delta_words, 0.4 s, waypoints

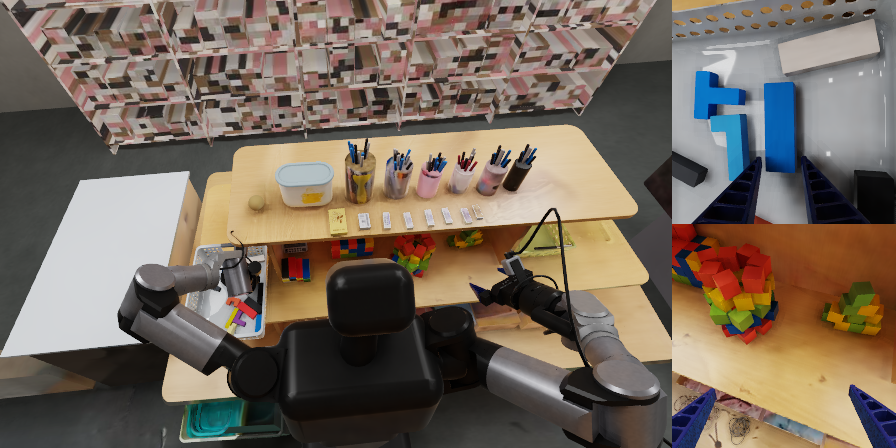R 420 948 462, -37 59 72, 89 0 46, 103. L -352 1122 542, -21 89 40, 98 20 6, 34. Camera 1151, -2 82 57, 100 2 0

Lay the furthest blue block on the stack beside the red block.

L left 1 down 4 tipaway 0 close 34
